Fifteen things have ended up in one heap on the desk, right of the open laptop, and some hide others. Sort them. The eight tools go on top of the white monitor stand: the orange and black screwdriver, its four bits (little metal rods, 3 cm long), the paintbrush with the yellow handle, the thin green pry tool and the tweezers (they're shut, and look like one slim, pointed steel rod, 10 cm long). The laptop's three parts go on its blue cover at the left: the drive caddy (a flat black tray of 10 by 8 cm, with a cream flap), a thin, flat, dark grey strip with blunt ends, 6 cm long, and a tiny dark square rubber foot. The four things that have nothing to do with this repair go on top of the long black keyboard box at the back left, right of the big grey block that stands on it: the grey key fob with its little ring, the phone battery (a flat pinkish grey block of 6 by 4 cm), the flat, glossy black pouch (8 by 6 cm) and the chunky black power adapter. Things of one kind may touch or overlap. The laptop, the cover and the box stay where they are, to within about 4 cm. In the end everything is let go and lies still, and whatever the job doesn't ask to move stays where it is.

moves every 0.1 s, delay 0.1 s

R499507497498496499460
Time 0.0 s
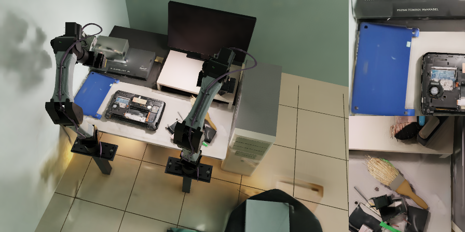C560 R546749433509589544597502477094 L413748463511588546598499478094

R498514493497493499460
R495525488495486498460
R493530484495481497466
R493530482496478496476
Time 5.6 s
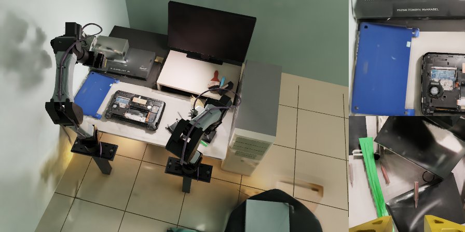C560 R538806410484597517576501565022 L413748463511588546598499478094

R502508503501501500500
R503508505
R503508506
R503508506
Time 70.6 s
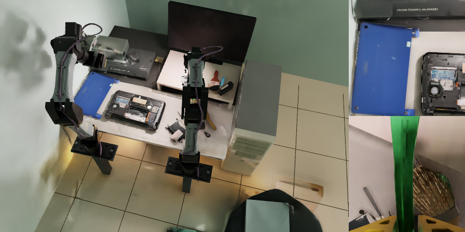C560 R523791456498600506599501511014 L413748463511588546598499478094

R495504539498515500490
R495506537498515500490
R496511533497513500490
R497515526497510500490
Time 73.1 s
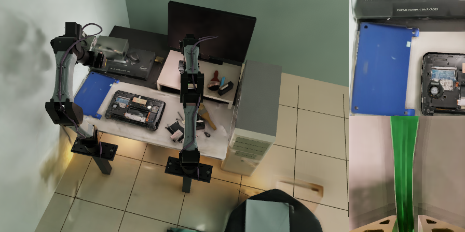C560 R520800482499600506599501489014 L413748463511588546598499478094

R501509498
R501508498
R501508498
R501508498
R501508498
R501506499
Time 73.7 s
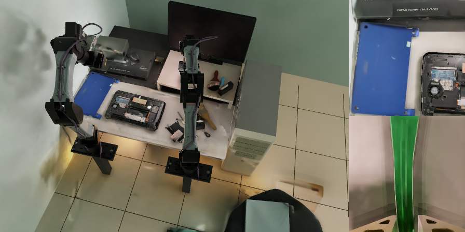C560 R520801482499600505599501489014 L413748463511588546598499478094

R501505500
R501505500
R501504500
R501504500
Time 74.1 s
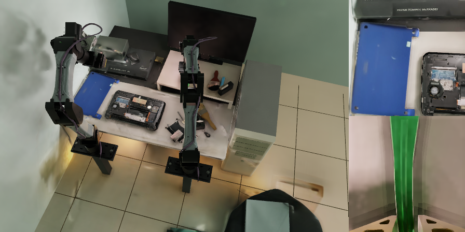C560 R520801482500600505599501489014 L413748463511588546598499478094

R501503500
R501503500
R501502500
R501502500
R501502500500500500514
R501502500500500500514
R501502500500500500512
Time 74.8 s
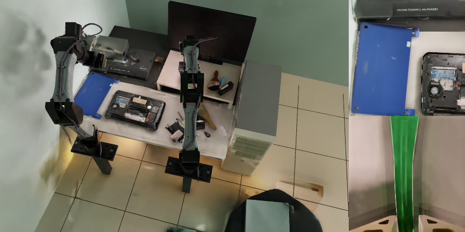C560 R520802482500600505599501489020 L413748463511588546598499478094

R501503499
R501503499
R501502499
R501492498
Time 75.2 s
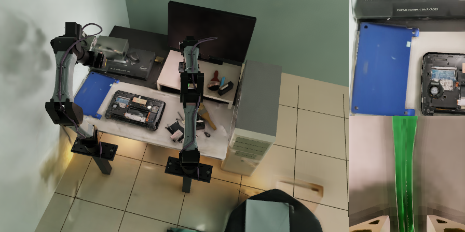C560 R520802482500600505599501489026 L413748463511588546598499478094

R501485496
R500476485500501500500
R499468477501502499500
R497466465503505499500
R494463458505507498500
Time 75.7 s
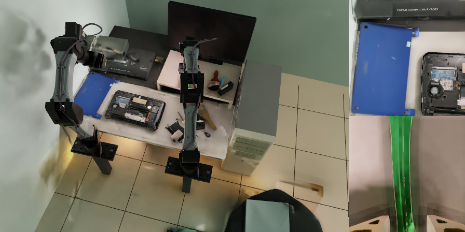C560 R520801478500600502599500488026 L413748463511588546598499478094

R492468458507510497530
R491475463509512497530
R492484465509514497515
R492488465509515497500
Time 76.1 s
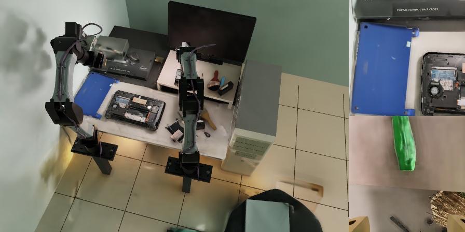C560 R517795462503600502598498480055 L413748463511588546598499478094

R493487466510515496500
R493486466511515496500
R493486466512515497500
R493488466511516497500
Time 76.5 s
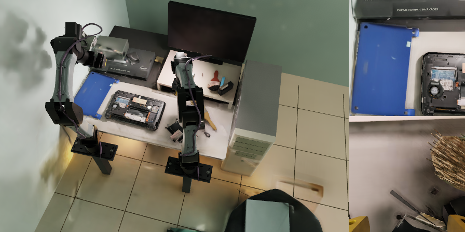C560 R514795448507600505595495468055 L413748463511588546598499478094

R493489465511516497500
R494490465510516497500
R494491463510517497500
R495491463510517497500
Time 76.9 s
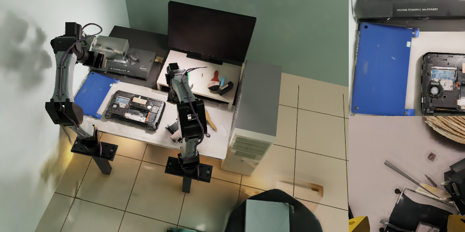C560 R510794435511599510590494456055 L413748463511588546598499478094

R495492462509517498500
R496493461509517498500
R497497459508518497500
R498500458507518497500
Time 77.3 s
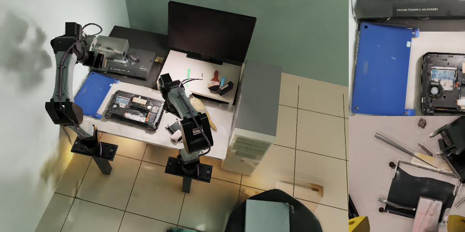C560 R506794423514598516584497445055 L413748463511588546598499478094

R500509461507517497500
R502515466507517497500
R505512477506514498500
R505512488505511499500
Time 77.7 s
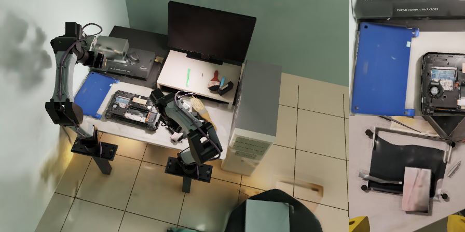C560 R503798410518597518577497436055 L413748463511588546598499478094

R504512496506509499500
R504514498505506499500
R502512499505504500500
R502507502505503500500
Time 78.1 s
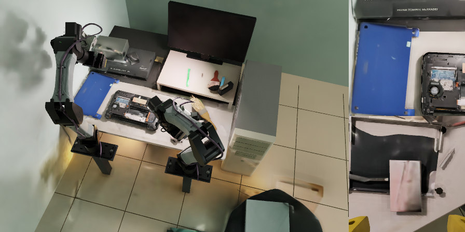C560 R504804406521596517572497431055 L413748463511588546598499478094

R501506502505502500500
R502505503505502500500
R503506503504501499500
R503506503504501499500
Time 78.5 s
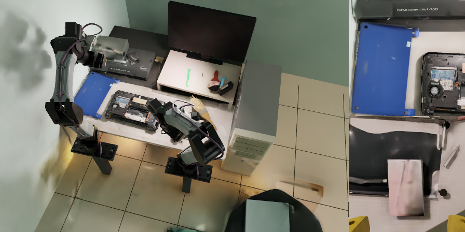C560 R504807406520596518571498429055 L413748463511588546598499478094

R503506503503501499500
R503504502503501499500
R503502502503500499500
R503500502
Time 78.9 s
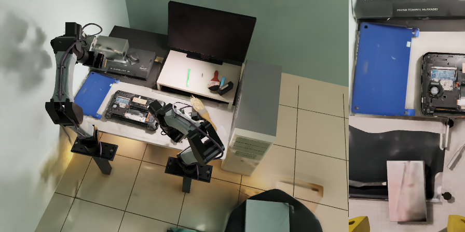C560 R504809406520596519570499429055 L413748463511588546598499478094

R503499502
R503498502
R504498501
R504497501
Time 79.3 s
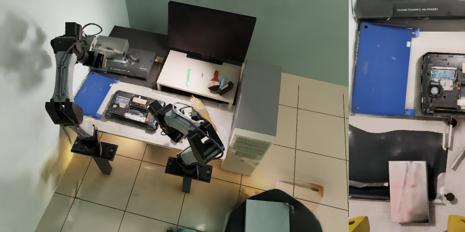C560 R503809407519596520570500429055 L413748463511588546598499478094

R504497501
R504498501
R504498500
R504498500
R505498500
R505498501
R505497501
R505497501
R505497501
R505497501
R505497501
R504498500
R503498500
R503499499
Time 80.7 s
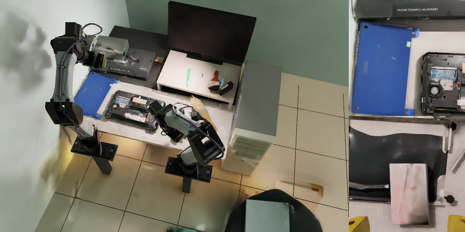C560 R504809407520596521571501429055 L413748463511588546598499478094

R502499499
R502499499
R502499499
R502499499
R501500499
R499506497500500498500
R497512495501499497500
R494519493502499497500
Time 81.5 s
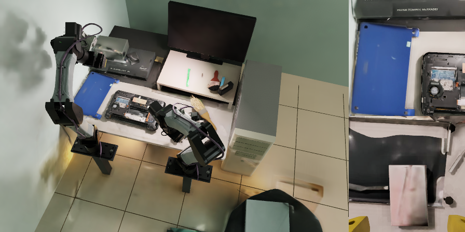C560 R504810407521595522571500430055 L413748463511588546598499478094

R492523494503500497500
R493520497504501498500
R494517501504502499500
R496513503504503501500
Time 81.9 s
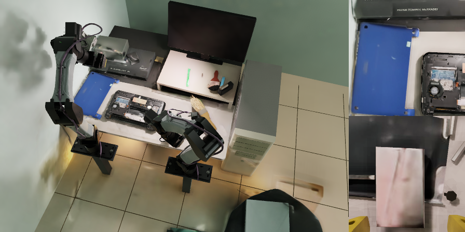C560 R503816403525594523573497432055 L413748463511588546598499478094

R497512504503502501500
R497508503
R497505503
R498502502501501500460
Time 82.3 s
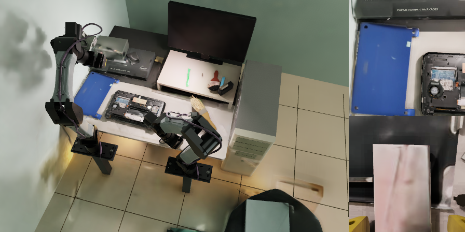C560 R502820404525594524572499431055 L413748463511588546598499478094

R499501501501501500460
R500501500500501500463
R500501500500500499465
R500501500500500499465
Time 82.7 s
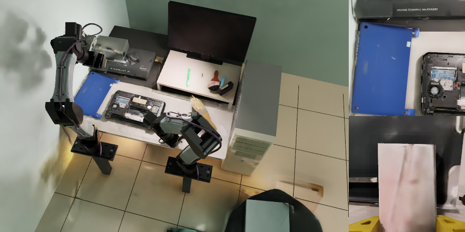C560 R502820404524594525572500430035 L413748463511588546598499478094

R500501500500500499465
R500494500
R500487500
R500475500
R498463503501499501490
R496455508502494502490
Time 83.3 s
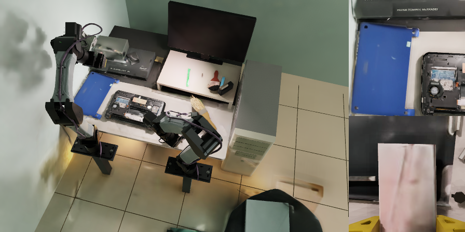C560 R502818404525594524572498430035 L413748463511588546598499478094

R497454510501489501490
R496459514501483500490
R495463518501478500490
R494470518502477501490
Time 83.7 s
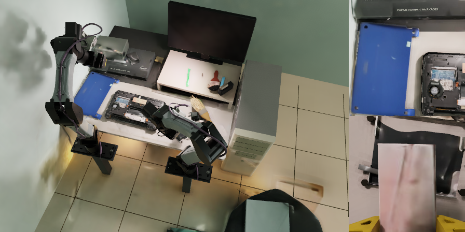C560 R499804409519593530578505438035 L413748463511588546598499478094

R492473518502478502490
R492482511501483502490
R492488507500489502490
R493492503500493503490
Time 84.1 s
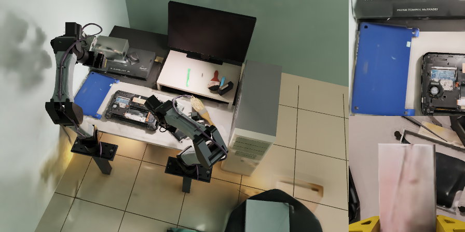C560 R499798413515593534587504452035 L413748463511588546598499478094

R493492503501496503490
R493492503501497504490
R494492504501498504490
R494492504501498504490
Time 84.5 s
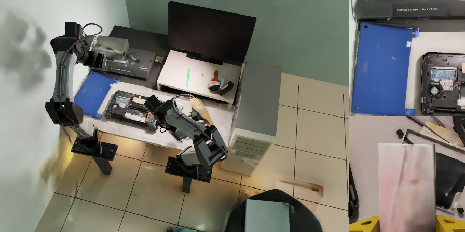C560 R499798412514593534589503455035 L413748463511588546598499478094

R494492504501499504490
R493492504501499504490
R493492504501499504490
R493492504501499504490
R494492503501499504490
R494492503501499504490
R494492503501499504490
R493492503501499504490
R493492504501499505490
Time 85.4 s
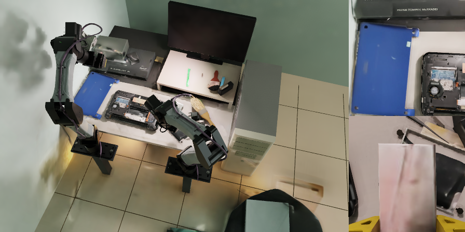C560 R499798412514593534589502455035 L413748463511588546598499478094

R494493503501499504490
R496495502501499503490
R496495502501499503490
R496495503501499503490
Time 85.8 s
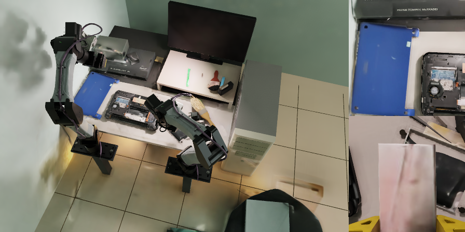C560 R498797413513593534590503456035 L413748463511588546598499478094

R496495503501500503490
R496495503501500503490
R496495503501500503490
R496495503501500503490
R496495503501500503490
R492495510502498503490
R489495517502495503490
R484497528503492503490
R480500537503489502490
R476500543504487502490
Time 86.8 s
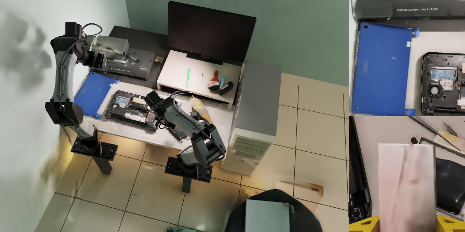C560 R497796417511593535591505458035 L413748463511588546598499478094

R473499546506486503490
R472497547507485504490
R472497547507485503490
R473497548507485503490
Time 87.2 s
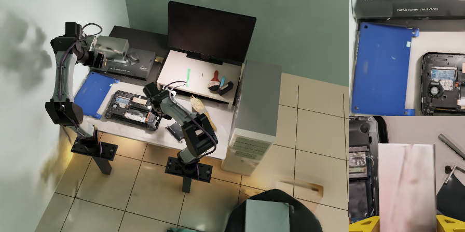C560 R491797429506592538595507469035 L413748463511588546598499478094

R472497548507485503490
R473498547507485503490
R473497547507485503490
R473497547507486502490
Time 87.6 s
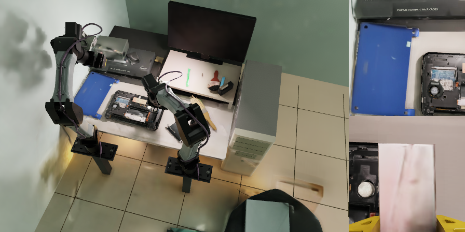C560 R484797443500591542598509482035 L413748463511588546598499478094

R473497548508486502490
R472498548508486502490
R473498547508486502490
R473498547508486502490
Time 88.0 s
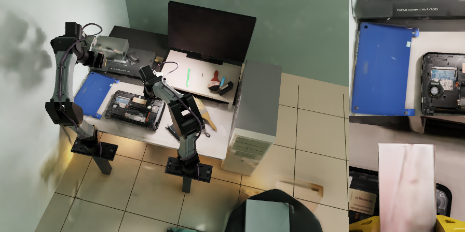C560 R478797456494589546599509494035 L413748463511588546598499478094

R473498547508486502490
R473498547509486502490
R474499548509486501490
R474499547509486501490
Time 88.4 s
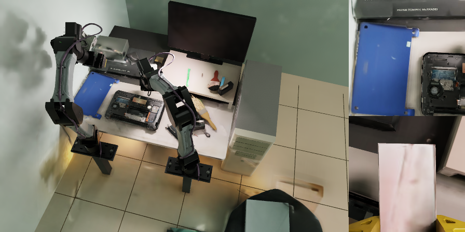C560 R471797469489586550599509506035 L413748463511588546598499478094

R474499547509487501490
R473499547509487501490
R473499547509487501490
R474500547509487501490
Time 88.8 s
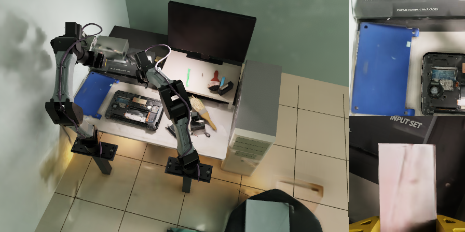C560 R465797482484583553598508518035 L413748463511588546598499478094

R474501546509487501490
R475501546509487500490
R474501545509487500490
R474503545509487500490
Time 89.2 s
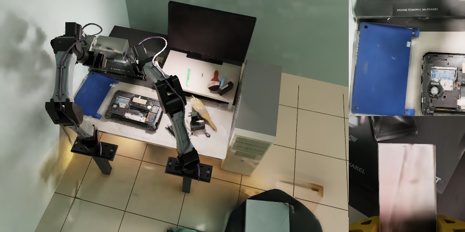C560 R459796496479579557596505529035 L413748463511588546598499478094

R475506543509488500490
R478513538507489500490
R481518532505491500490
R484520526503493500490
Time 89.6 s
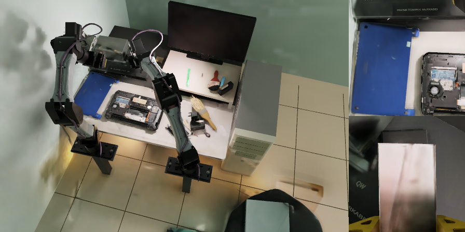C560 R452797509473574562592501538035 L413748463511588546598499478094

R489516516502495500490
R491515512501496501490
R492514510500497501490
R491515513501497502490
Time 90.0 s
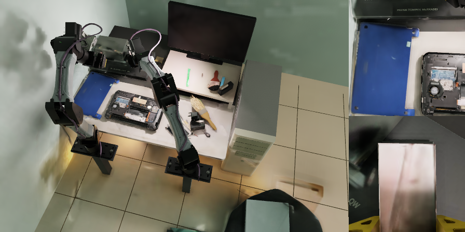C560 R450800513472573562591500541035 L413748463511588546598499478094

R492517511
R493518507
R494517506
R494515506
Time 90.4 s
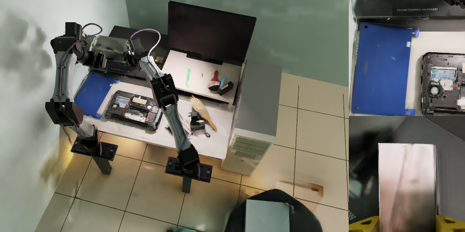C560 R449803516472573562591500542035 L413748463511588546598499478094

R494515506
R494515506
R494513506
R494511506502498502490
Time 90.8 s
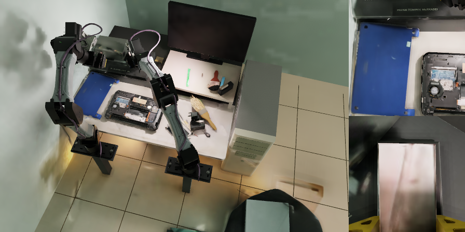C560 R449805516472574561591500542035 L413748463511588546598499478094

R494510506502498502490
R494510506502498502490
R494510506502499502490
R494510506502499502490
R494510506502499502490
R494510506502499502490
R494510506501499502490
R495509504
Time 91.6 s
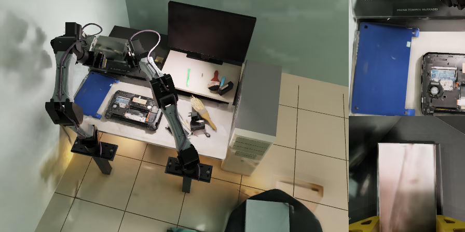C560 R448806516472573562591499542035 L413748463511588546598499478094

R496507502
R497507500
R497507500
R497507500
R497507500
R497507500
R498507500
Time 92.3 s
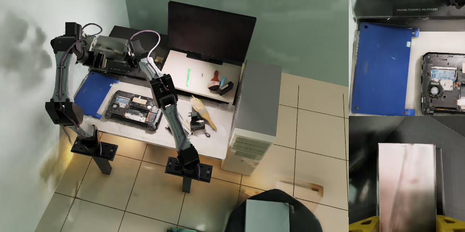C560 R448806517471572562591500543035 L413748463511588546598499478094

R498507499
R498507499
R499507499
R498507499
R499507498
R499507498
R499507498
R499507498
R499509498
R499511498
R499511498499499501514
R499511498499499500514
R499511497498499500513
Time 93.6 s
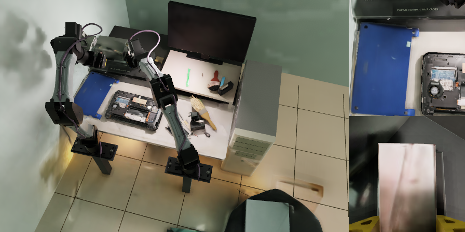C560 R447806518470572563590500543041 L413748463511588546598499478094

R500511496
R500511496
R500511496
R501503495
R502495493
R506487484
R512478475
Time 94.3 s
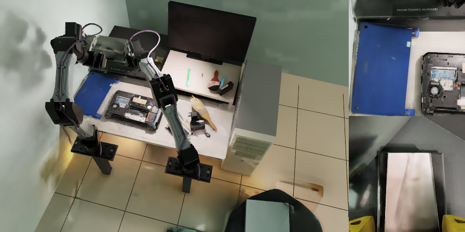C560 R447806518470571563590500543048 L413748463511588546598499478094

R519474465496500500500
R523469462496501500500
R526466465498502501540
R527463467500503502540
